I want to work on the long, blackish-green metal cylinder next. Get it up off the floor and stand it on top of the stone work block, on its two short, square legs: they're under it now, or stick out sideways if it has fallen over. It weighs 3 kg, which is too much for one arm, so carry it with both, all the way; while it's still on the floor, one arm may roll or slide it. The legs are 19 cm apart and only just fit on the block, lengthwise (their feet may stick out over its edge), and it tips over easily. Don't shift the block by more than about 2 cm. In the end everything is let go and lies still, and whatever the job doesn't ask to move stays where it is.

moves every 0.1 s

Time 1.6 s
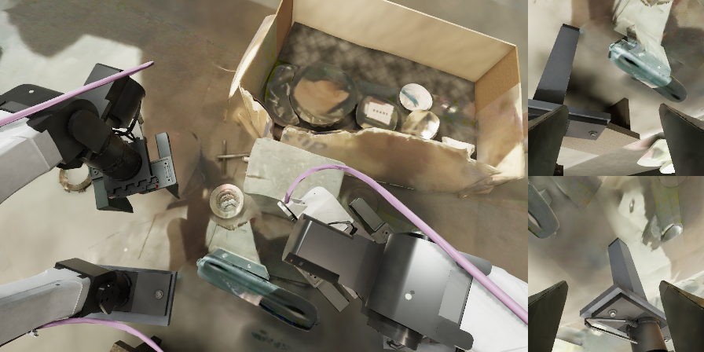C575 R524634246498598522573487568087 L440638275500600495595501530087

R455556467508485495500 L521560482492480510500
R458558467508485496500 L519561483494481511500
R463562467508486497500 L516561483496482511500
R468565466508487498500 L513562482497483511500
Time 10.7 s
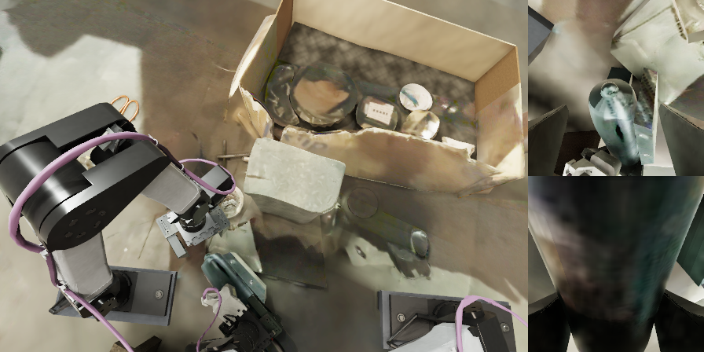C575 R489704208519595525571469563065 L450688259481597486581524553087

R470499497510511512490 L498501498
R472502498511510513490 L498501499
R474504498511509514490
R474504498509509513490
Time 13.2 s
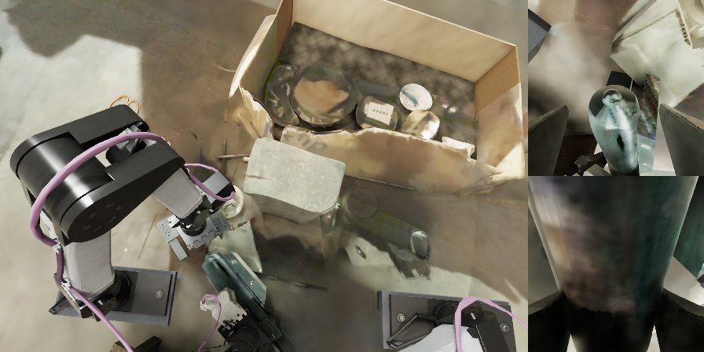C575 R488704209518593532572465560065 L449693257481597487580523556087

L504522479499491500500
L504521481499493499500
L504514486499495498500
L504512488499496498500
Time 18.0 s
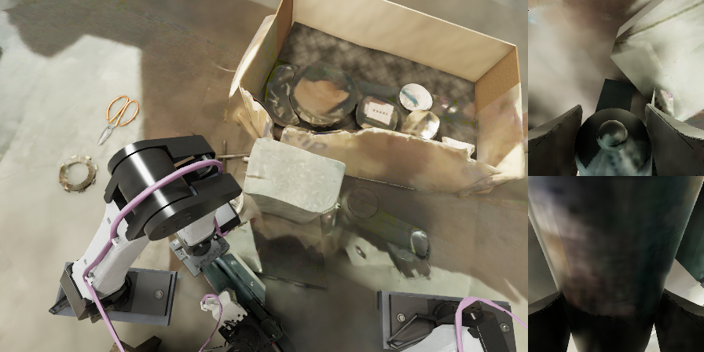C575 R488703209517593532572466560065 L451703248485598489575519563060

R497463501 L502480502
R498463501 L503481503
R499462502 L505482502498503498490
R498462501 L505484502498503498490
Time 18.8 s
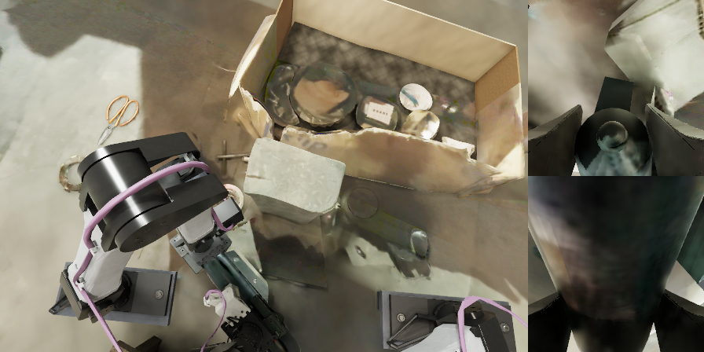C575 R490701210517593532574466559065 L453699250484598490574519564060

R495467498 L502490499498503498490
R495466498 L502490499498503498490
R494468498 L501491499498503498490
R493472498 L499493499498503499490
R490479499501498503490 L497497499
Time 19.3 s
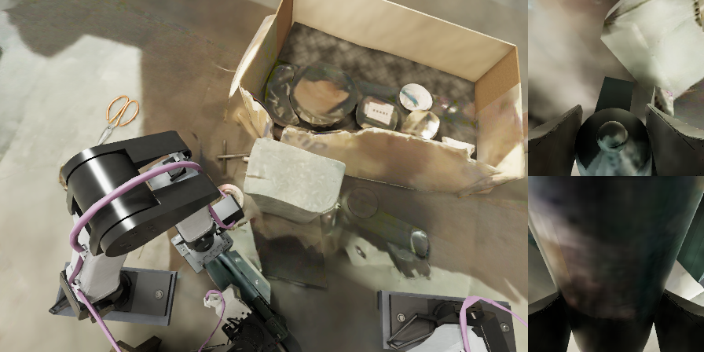C575 R491697210520593530573465559065 L455697249487598487575518563060

R489485500501498504490 L495499500
R490489501502498504490 L496501501
R490491502502499504490 L496501502
R491493503502499503490 L497501503
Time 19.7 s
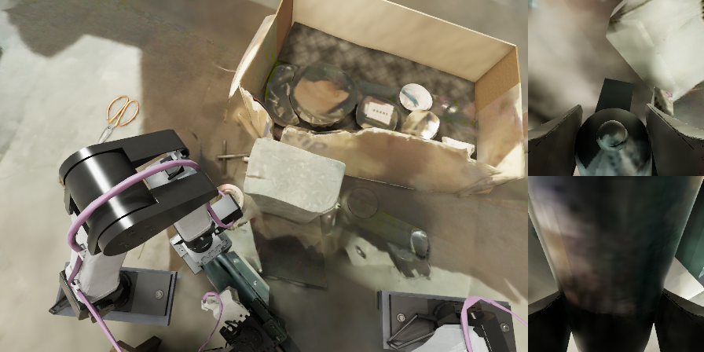C575 R491694209519594530572467560065 L454696249486598486576520562060

R492495504502500503490 L498501503
R493497504503500503490 L499501503
R494497504502500502490 L500501503
R495498503 L500501502
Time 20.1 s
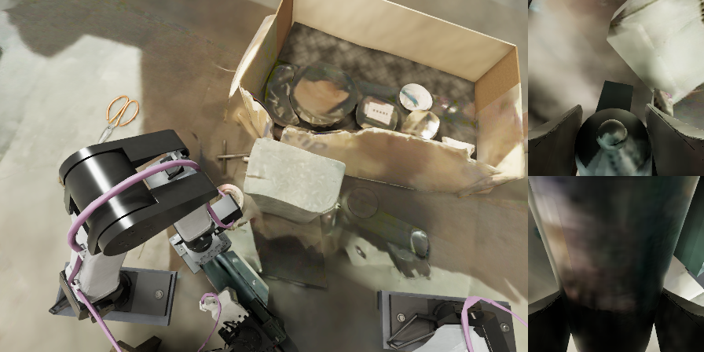C575 R490694209518594530572467561065 L454696249485598487577520561060

R495499503
R496499502
R496499502
R496499501
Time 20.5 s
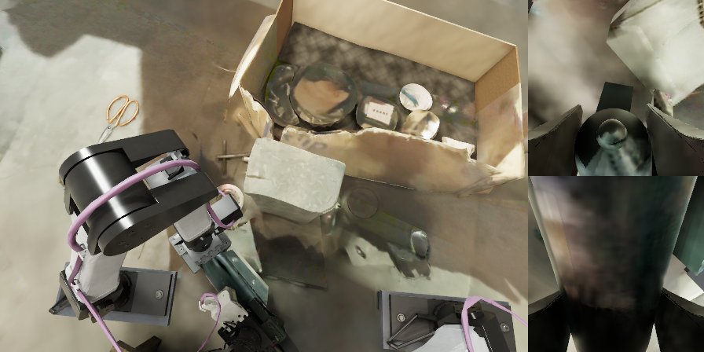C575 R490693210517593531572466561065 L453696249485598488577519561060

R496499501
R496499501
R496500500
R496500500
R497500500
R497500500
R497500500
R497500499
R497500499
R498500500
R498501500
R498501500 L502500500
R498501500 L502500500
R498501500 L502500499
L502500499
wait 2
R501497506 L503497507
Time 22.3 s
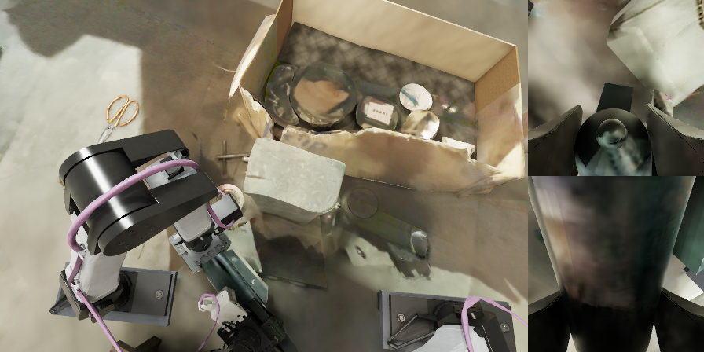C575 R490693210517593531572466561065 L453696250484598488577520561060

R503494512 L505493512
R507485523 L508485522
R514477535 L515478533
R520470541501498498490 L520472538501498495490
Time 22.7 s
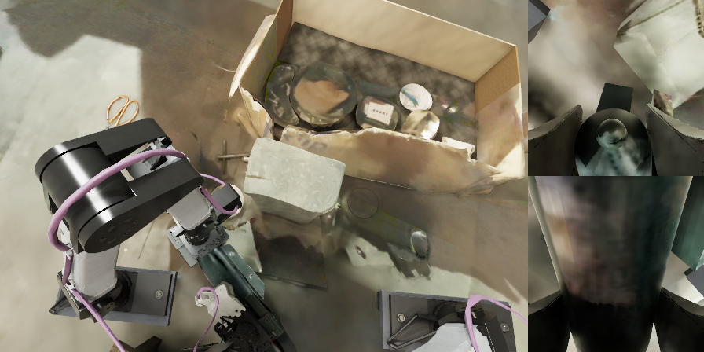C575 R488689214514594530573470561065 L452692254480597485576525560060

R521468541501498498490 L520468538502497496490
R517465537501497499490 L516465533502496497490
R512463532500497500490 L511463527502496497490
R511461529500495500490 L509461522501494497490
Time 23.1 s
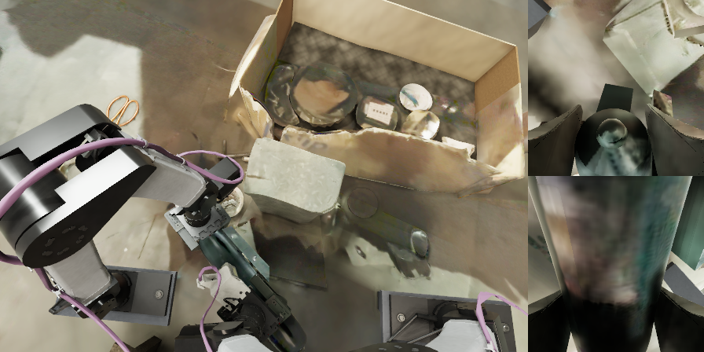C575 R492677223513595529571471564065 L454681261479596484574527562060

R510460528500495501490 L509459521501494498490
R510460528500495501490 L509458520501493498490
R510460528500494501490 L508457519502492497490
R510461528501493501490 L507457517502491497490
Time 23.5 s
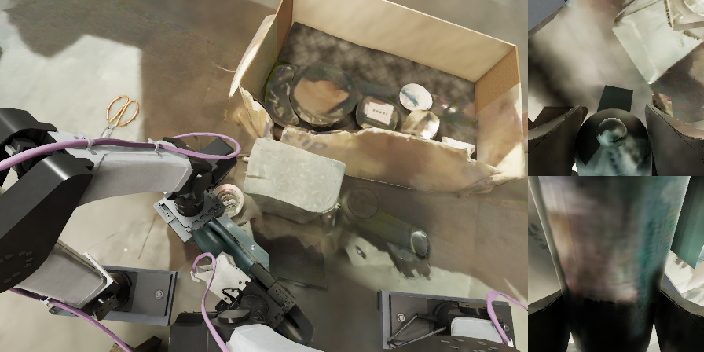C575 R493663229509596527567474570065 L452668264478595480569530566060

R509462528501493501490 L507457516502490497490
R509463528501492502490 L507457517502490497490
R509463529501492502490 L507457517502489497490
R508470527501493501490 L508463516503490496490
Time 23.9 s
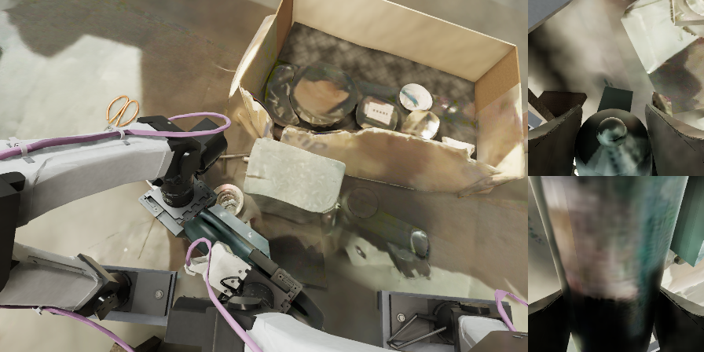C575 R496650235505596527559476577065 L451656266478594476562533571060

R507476523501494501490 L509470515503491496490
R503488517 L508480513504494496490
R499495512 L507486512504496496490
R498499508 L507490511503497496490
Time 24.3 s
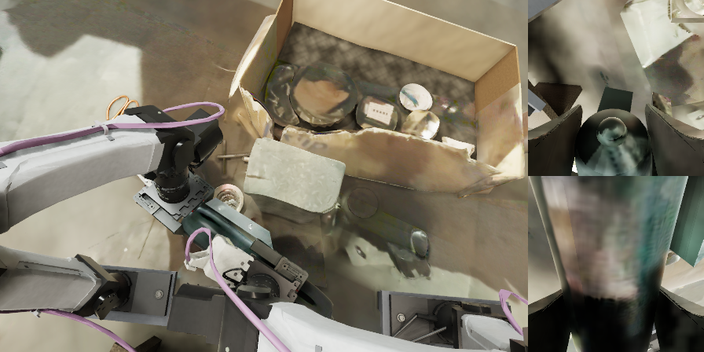C575 R497646238504596527555475580065 L452652267479595475559532574060

R497499507501502502490 L507490510503498496490
R497499507501502502490 L507490510503498496490
R497499506501502502490 L508490510503498496490
R497499505501503502490 L508491510503499497490
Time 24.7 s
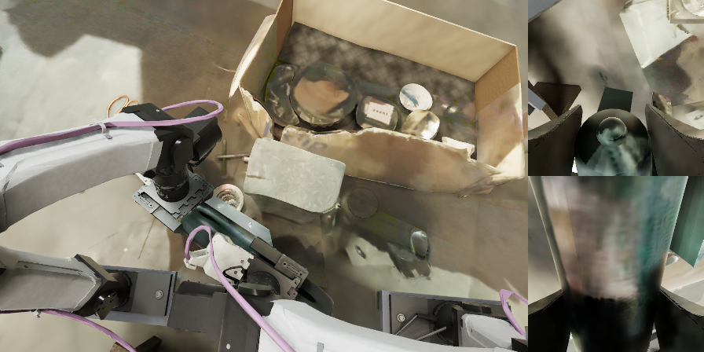C575 R498645239504596527555475580065 L452651268479595476558532575060

R498500503501503501490 L508492508503499496490
R499501501 L507495505502499496490
R498502498 L507496502501499497490
R498502497 L506498501500499497490
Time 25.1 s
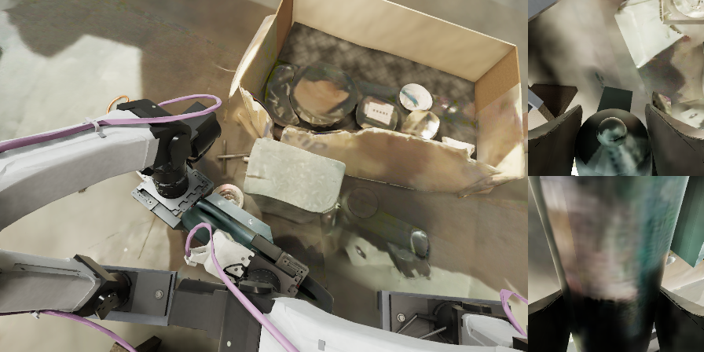C575 R498645240504596529555474579065 L452650270480595478558530576060

R498502497 L506498501
R498502497 L505499500
R498502497 L505499499
R498502498 L504499499
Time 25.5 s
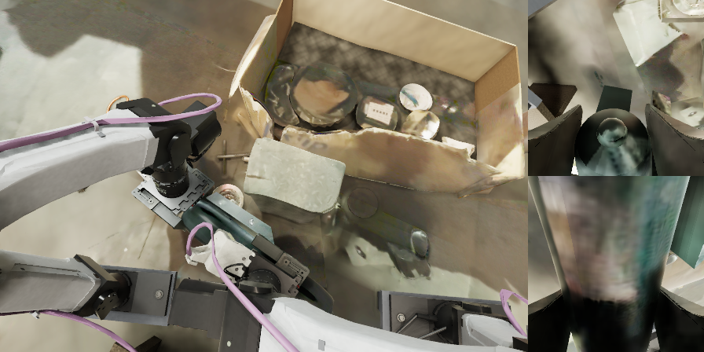C575 R498645240505596528556474578065 L452650270481596478558529576060

R498502498 L503500499
R498501499 L503500499
R498501499 L502500500
R498501499 L502500500
R498501500 L502500500
R498501500 L502500500
R498501500
R498501500
R498501500
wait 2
R500495504499497501490 L501494501500498500490
R501489508499495501490 L500488502500496500490
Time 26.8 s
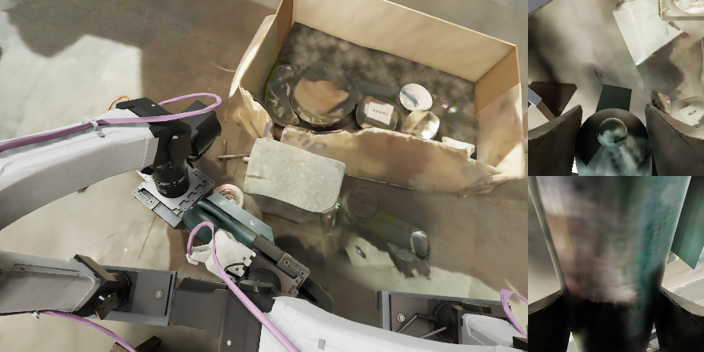C575 R498645240505596527557475578065 L453649270481596478558529576060

R504477515499491501490 L500477504500492500490
R506466522501487501490 L500469505499490500490
R508457528502483501490 L500467506499488500490
R510454531503481501490 L502469506499488499490
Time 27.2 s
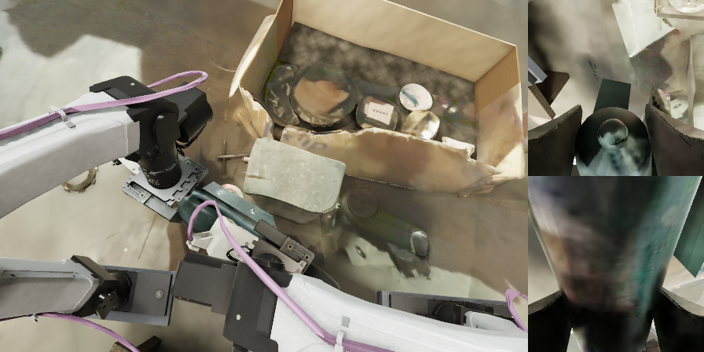C575 R500639246503597524553478582065 L453639272484596476549528582060

R512458533504480501490 L503472508499488499490
R511461534504480501490 L503474509500488500490
R511463535504481501490 L505478512501489500490
R511466534504482501490 L506481513501490500490
